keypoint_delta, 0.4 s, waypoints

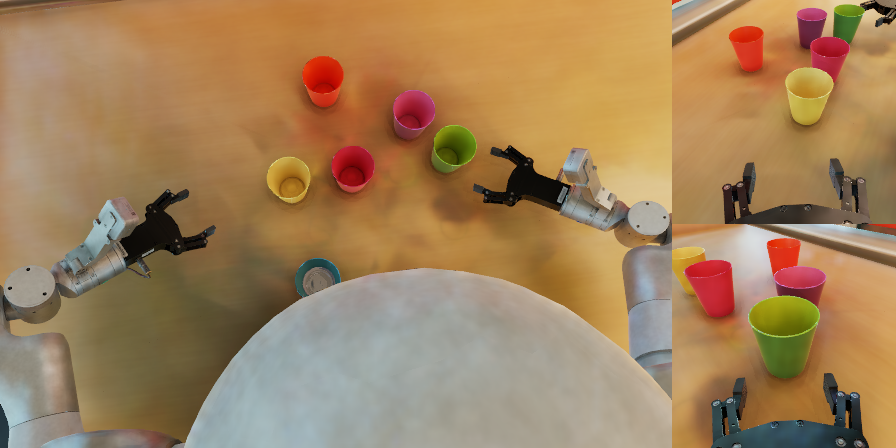R 280 871 272, -86 26 45, 46 0 89, 71. L -236 809 178, 70 44 55, 62 -1 -78, 71. Camera 925, 0 98 20, 100 0 0

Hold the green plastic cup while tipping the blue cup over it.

R500500500 L600580434522460406589460440
